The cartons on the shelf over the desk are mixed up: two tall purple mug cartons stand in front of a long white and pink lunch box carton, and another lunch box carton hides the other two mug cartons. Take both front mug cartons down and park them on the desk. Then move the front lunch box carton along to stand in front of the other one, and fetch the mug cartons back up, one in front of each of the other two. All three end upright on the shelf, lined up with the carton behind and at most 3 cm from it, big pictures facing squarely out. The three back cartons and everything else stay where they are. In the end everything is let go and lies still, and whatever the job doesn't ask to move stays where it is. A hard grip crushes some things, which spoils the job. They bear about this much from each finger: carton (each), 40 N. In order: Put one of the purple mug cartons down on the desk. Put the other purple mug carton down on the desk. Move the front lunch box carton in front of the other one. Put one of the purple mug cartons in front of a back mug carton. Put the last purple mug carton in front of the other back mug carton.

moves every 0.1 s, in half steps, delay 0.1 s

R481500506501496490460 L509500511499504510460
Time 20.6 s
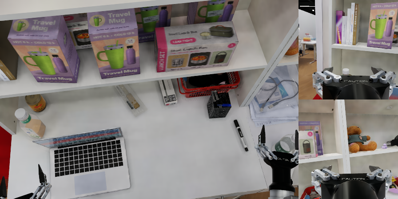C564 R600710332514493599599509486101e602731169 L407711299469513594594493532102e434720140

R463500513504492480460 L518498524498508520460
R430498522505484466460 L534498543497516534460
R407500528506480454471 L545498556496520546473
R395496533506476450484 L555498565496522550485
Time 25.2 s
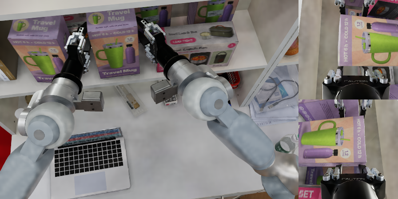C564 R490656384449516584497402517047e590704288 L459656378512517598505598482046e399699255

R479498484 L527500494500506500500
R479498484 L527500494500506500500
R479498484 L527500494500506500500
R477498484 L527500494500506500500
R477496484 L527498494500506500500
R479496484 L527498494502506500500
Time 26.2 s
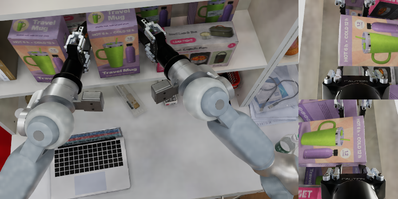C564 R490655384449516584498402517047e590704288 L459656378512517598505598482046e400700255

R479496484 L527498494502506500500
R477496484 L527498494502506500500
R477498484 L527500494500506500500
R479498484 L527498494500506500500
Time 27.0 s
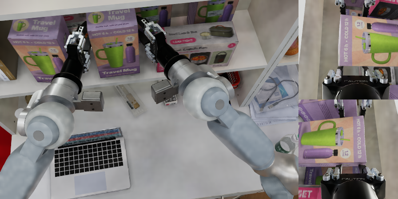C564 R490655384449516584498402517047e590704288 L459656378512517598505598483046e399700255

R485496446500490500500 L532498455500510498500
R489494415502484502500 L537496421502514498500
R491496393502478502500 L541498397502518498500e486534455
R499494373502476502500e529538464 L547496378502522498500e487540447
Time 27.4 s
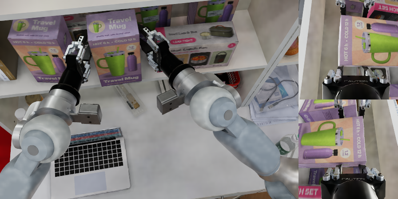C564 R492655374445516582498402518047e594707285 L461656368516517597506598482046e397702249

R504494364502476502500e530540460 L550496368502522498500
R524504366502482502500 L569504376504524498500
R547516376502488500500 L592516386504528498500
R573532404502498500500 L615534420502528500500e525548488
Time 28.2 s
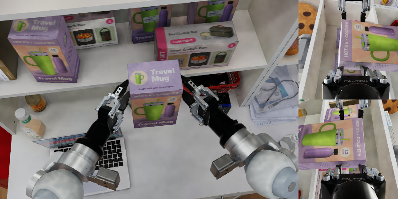C564 R521664342445515583499401517047e618721254 L490665338543514589504598482046e401717240

R599554473500518498500 L643558492500528500500e567544534
R597560474498518498500 L641562492498526500500e572544530
R597560474498518498500 L641564490498526500500
R590570476500516498500 L636574488498526500500
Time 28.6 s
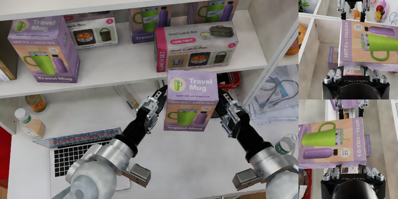C564 R548677340463515592502401517047e625726224 L517677340556514582501598483046e413725246

R582580479500516498500 L628584487498524500500
R568598482496514498500 L612600484496522500500
R556604485498510498500 L602608483496520498500
R539618489498506500500 L582620481496516498500
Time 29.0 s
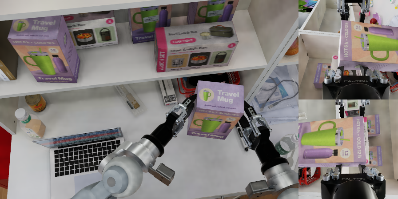C564 R567695338476515596502401515047e621730197 L536695341565514575499598483046e421732244

R527626490496504500500 L570628478498512498500
R507634495e480486432 L550634476498508500500
R494636497e486488453 L536636475496508498500
R482628496496496500500 L526628474496506498500
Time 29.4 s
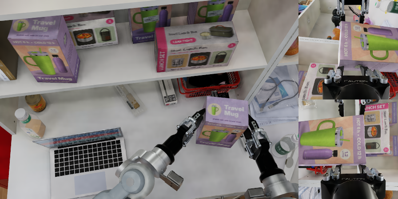C564 R574717338481515597501401516047e616729182 L543717341567513573500599483046e424737237

R476620498496496500500 L520620476
R474596498498494502500 L518596477
R474582498498492502500 L518582477
R474556498500494502500 L518556479498504498500e512514477
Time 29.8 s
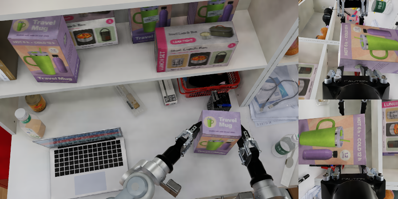C564 R575739339481517597500401517047e612730178 L543739340567513573500598482046e424741228

R476540498500494502500 L518540481e514512481
R482512498502494502500e508498505 L517514487
R486502497500494502500 L513504491
R498502496498494502500 L500504498
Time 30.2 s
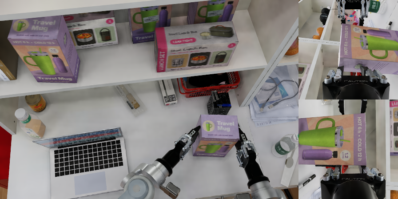C564 R575745339481516597500401517047e612730178 L543746339567513573501598482046e425742226

R512502497 L490504503
R518500500 L484504503
R522500500 L482502502
R512500499 L488500501
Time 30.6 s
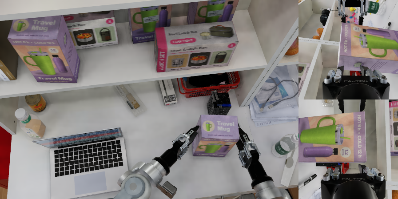C564 R578746339478517596501402517047e614728178 L541746339569513572501598481046e423741226

R504500500
hold
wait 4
R502476500 L498478500
R504454500 L496456500
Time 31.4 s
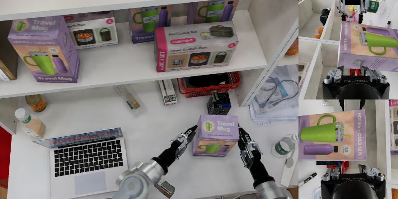C564 R578745339478517596501402518047e615728178 L540746339569514571501598481046e422741226

R508414501 L494414503502498500500
R508390499 L492388501502496500500
R500368500 L486366501504496498500
R492366499504498498500 L478364500504494500500
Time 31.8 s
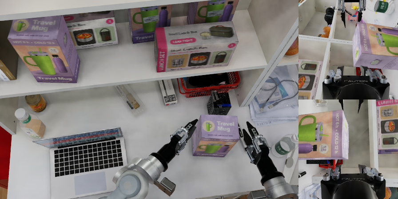C564 R580726339478519596501402519047e619725181 L538726339567514573501598480046e420738229

R460374502506492501500 L448376501504490502500
R433390506504488500500e540492566 L426388500504486500500
R403416506502484502500e541494582 L399418505502482502500
R383434506504482502500 L389434502502482502500
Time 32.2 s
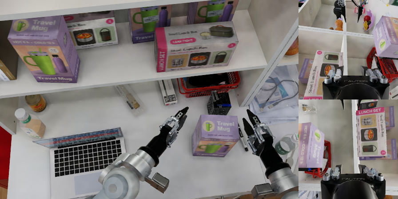C564 R570707340473517595501402518047e625724190 L526707340560515578501598481046e415734232

R371448505502482502500 L379446505502478504500
R371452505502482502500 L381450504502478504500
R369450505502480502500 L383450504502480504500
R371452505502480502500 L379452503502480504500e461476464
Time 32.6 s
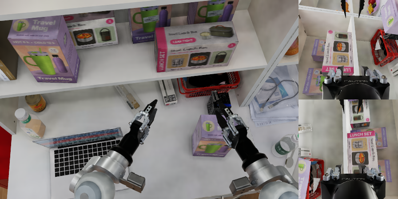C564 R546696341462516591501402518047e627726211 L502697341547516587501598481046e405728226

R371448505504480502500 L379452505502478504500e465478463
R371452507502480504500 L379454505502478504500
R373452507502482504500 L379452505502478504500
R373452507502482504500 L377454505502478504500
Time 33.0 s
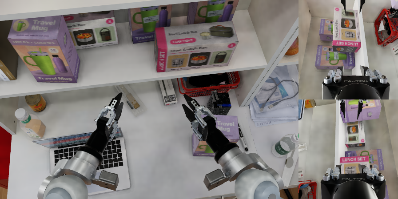C564 R520687342450515585500402517047e619729236 L477687342533517593501598482046e396722219

R371454507502480504500 L377454505502478504500
R375454507500482502500 L377454505500478504500
R375456507500482502500e394502591 L377454505500478504500e482480478
R373452507502482504500e389498579 L373454507502476504500e486482481
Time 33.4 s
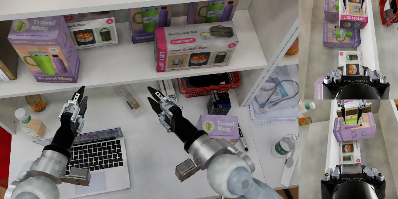C564 R495678344439514578500401517047e603730258 L453678343519517597501598482046e390715213

R375456507500482504500 L375456507502476502500
R375456507500482502500 L375456507500478502500
R377458507500484502500 L377458507500478504500
R379460507500484502500 L377458507500478504500
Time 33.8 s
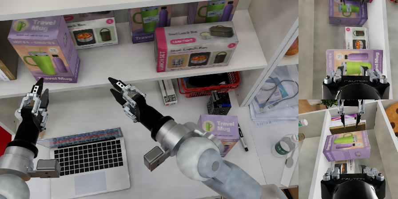C564 R470669345429512570500401517046e583727273 L428669344503517598501598483046e386710209

R395464507500486502500 L395464505500482502500
R411470506500488502500e466450547 L409468504500484502500
R435478504500490502500e490450541 L433478504500488502500
R455486506502494500500 L449482504500490502500
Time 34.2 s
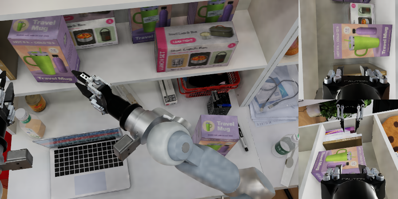C564 R449661345422510562501402517046e571719282 L409662345491517598501598483046e384705208

R478496504 L474492502
R488500497e501490508 L490498501
Re505490507
hold
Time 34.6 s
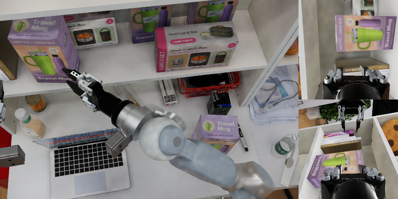C564 R445660346421510561501401517046e570715285 L404660345487517598501599483046e383703208

hold
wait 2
R498500524500504498500 L504500522500510498500
R496498548500506498500 L508500547500518496500
R495498576500508498500 L503502577501526492500
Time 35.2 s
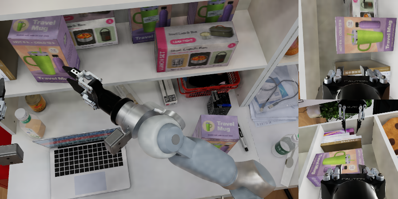C564 R445660349422510562500401517046e570713286 L405660348492517598500598483046e383703211

R496498594500510498500e500452528 L506502597501534492500
R499498602498512498500e503444532 L495506602499532492500
R501502600500512496500 L493506598499528492500
R499504578500510498500 L495504580499522494500
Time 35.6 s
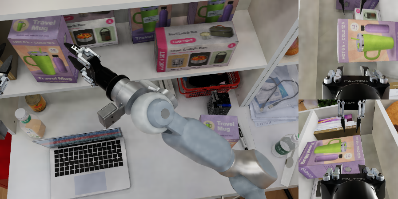C564 R444660368427511567500401517046e569706291 L407660366517517597500599483046e385703224

R497504558498506498500 L497504562499516494500
R484500527e503464516 L509502533498508496500
R475498506e505464516 L523504510
R475502490 L536498501
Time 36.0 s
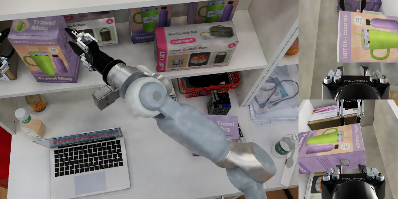C564 R442660377429512570501402518046e566700294 L408661377526517595502598482046e388702235

R477504484 L540498500
R479492482 L530492499
R483484482e505474510 L528484498
R484474477e511466513 L527474490502506500500
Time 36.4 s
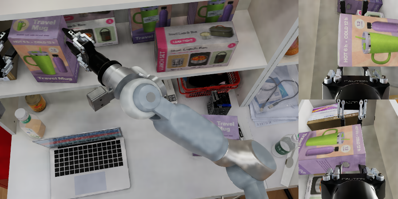C564 R441660377431513571500402518046e566698295 L410660377524518595502598481046e389702235

R483468468 L528468482502506500500
R483476470 L527476486502506500500
R482486476504494502500 L525484492504506500500
R484496480 L526494496502506498500
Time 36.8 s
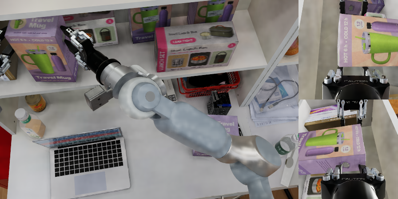C564 R441656376431513571500402518046e567693297 L410656375524518595502598481046e388701236

R484496480 L526496496502506500500
R484494480 L526494496502506500500
R484494480 L526494496502506500500
R484494480 L526494496502506500500
R484494480 L526494496502506500500
R484494480 L526494496502506500500
R484494480 L526494496502506500500
R484494480 L526494496502506500500
R484494480 L526494496502506500500
R484494480 L526494496502506500500
R483494466500492498500 L526494476502502500500
R482494452500490498500 L524494456502498500500
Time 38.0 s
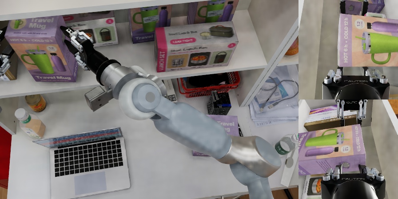C564 R441656375431512571501402518046e568694296 L410657375524518596502598481046e388701234

R480490430502486498500 L525490420502490500500
R481492414502484498500 L527490396502484498500
R483494400502482496500e526492500 L533490374504482500500
R481494392502482496500e526490502 L536490365504482502500
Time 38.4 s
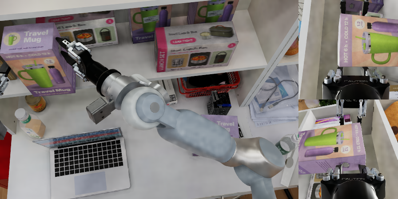C564 R440655364426514566498402518046e571694296 L409656358511518598507598481046e384703221

R498496389504484496500 L556492364504486502500
R514500387502484496500 L572496370504490502500
R553510400502490496500 L607508399504504500500e514530457
R584512413502496498500 L631512423504514500500e514526477
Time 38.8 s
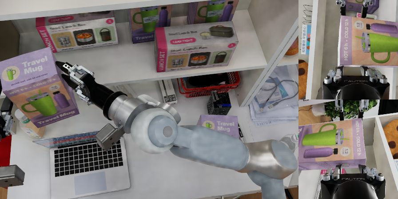C564 R447656345423515562493402516046e582695293 L418657331498516599510598484046e385707204

R602520431502502500500 L645522454502524500500
R609520443502504502500e583554445 L647522477502532500500
R613524450500506500500e580562435 L648528485500534500500
R613524450500506502500 L646526487502534500500
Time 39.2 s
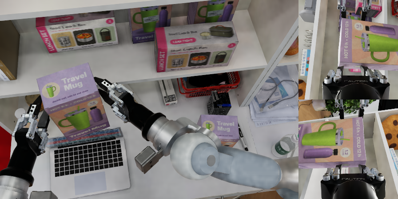C564 R469660338427515567494402517046e599701285 L440660326511516598509598483046e386710204

R613524452502506502500 L648528485502534500500
R611530451500506500500 L648534483500534500500
R606542455500506500500e584544385 L644546483500532500500
R602554457502506500500e580546362 L640556482500532498500
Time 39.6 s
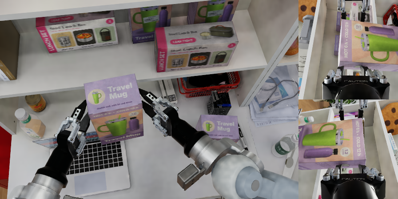C564 R495666334433515573497402517046e619708267 L465666326530514594506598483046e388712209

R590578460500508500500 L630580481498528498500
R576594462500506500500 L616596480498524498500
R551616466498504498500 L594616478498520500500
R535628471496502498500 L576630479496516500500
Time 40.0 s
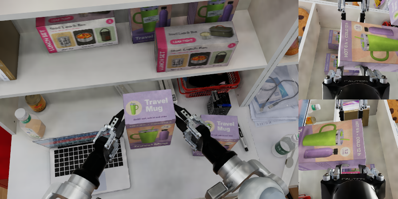C564 R517685330442513580499401515046e636712234 L487685325543513589503599484046e393719208

R510636473496500500500e513508399 L552638480494510497500
R496640476e493526421 L538640481494506497500
R486642479494498501500 L527642484496504498500
R482640480 L523640484
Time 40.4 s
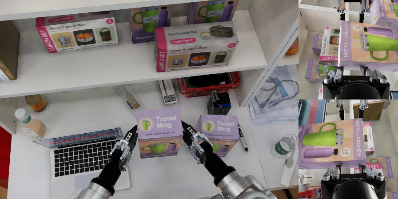C564 R522708329445514582498401515046e638713217 L491709324544513589503599484046e396723197

R478632480496498502500 L521634486496502498500
R480624480 L521624486
R479602482496496502500 L521602486496502498500
R479584484 L521586486
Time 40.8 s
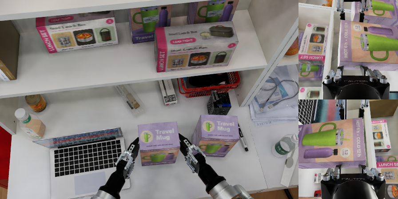C564 R522734329447515583497401516046e635718211 L491735324542514589502599483046e400726189

R479556484500496502500 L521556488
R479540484 L521542488
R483516488 L517516491
R487504489498494502500 L511504493
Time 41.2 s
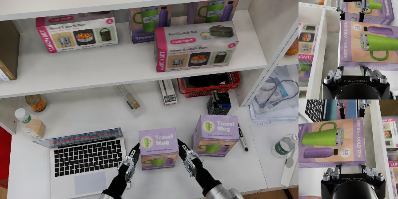C564 R522745329448515584497401516046e632721209 L491746324542514590503599483046e402728187

R499502494498494502500 L498504496
R510502499 L486504499
R516502499 L480504498
R520502502 L478502500
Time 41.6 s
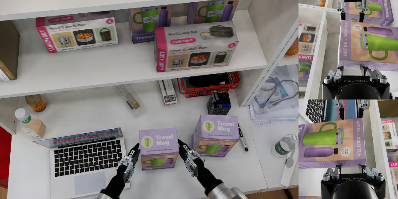C564 R523745329445515582498401516046e633720209 L489746324545514588503598482046e401727187

R512502501 L488500499
R506502501 L496500500
hold
hold
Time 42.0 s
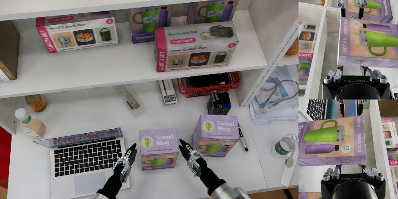C564 R525746329445515582498401516046e635718209 L488746324544515588503598482046e400725186

hold
R502474500 L498474500500498500500
R504448500500502500500 L496450500
R506402501500504500500 L494402497502498500500
R506376499 L492372497502496500500
R515354507504506500500 L499350506
